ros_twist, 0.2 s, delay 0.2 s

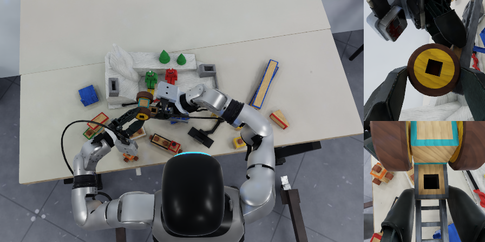R 293 99 109, -4 81 -59, 97 -12 -22, 31. L 270 148 143, 62 -78 -6, -25 -12 -96, 51. Camera -32 36 1013, 31 -1 -95, -4 -100 0

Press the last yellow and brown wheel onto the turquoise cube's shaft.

right_twist: {linear: {x: 0.005, y: -0.001, z: -0.001}, angular: {x: -0.01, y: 0.00, z: -0.02}}
right_gripper: {position: 0.017}
left_twist: {linear: {x: -0.007, y: 0.002, z: 0.004}, angular: {x: -0.05, y: 0.01, z: 0.01}}
left_gripper: {position: 0.038}
